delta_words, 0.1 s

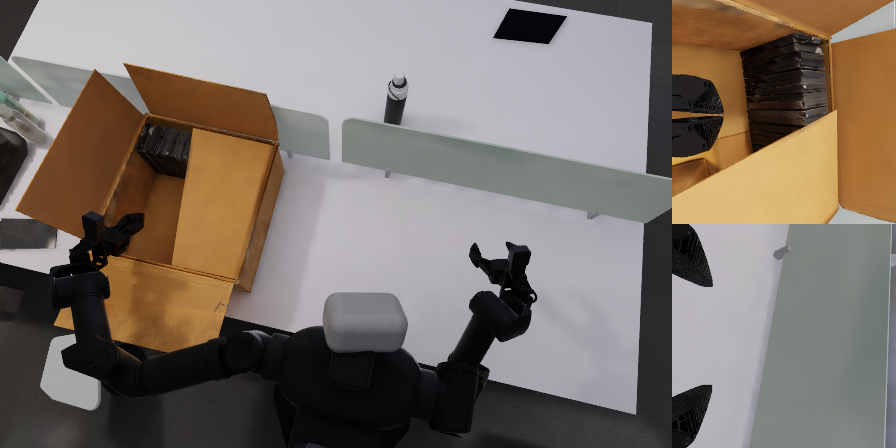R 436 1387 375, -5 60 80, 100 3 3, 92. L -637 1350 454, 31 59 75, 92 0 -38, 0. Camera 1624, -2 95 30, 100 3 0

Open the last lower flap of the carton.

L right 5 down 5 tipnear 1 cw 2
